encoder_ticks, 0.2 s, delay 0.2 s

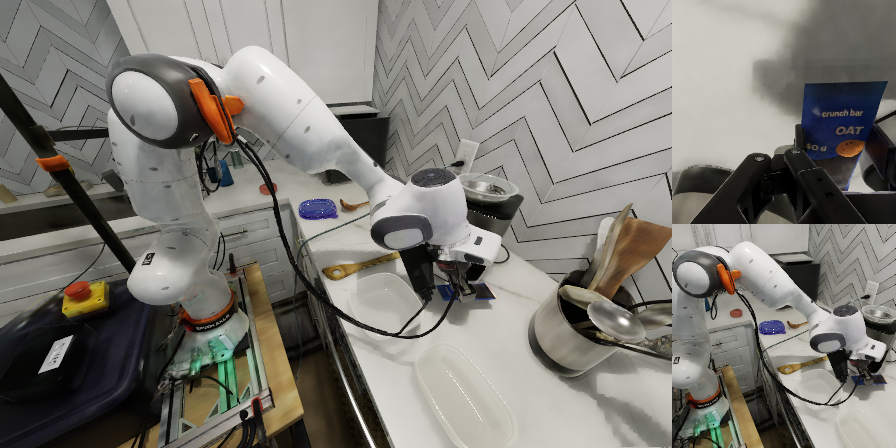R joints -20 10 -9 -125 8 160 -10, 576 -317 53, 36 -18 -92, 44 90 0, 47. Camera 149 -485 508, 37 73 -58, 89 -46 -2
1821,2158,1948,629,2140,3873,1938,47

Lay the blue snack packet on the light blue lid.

1810,2060,1924,579,2138,3826,1900,7
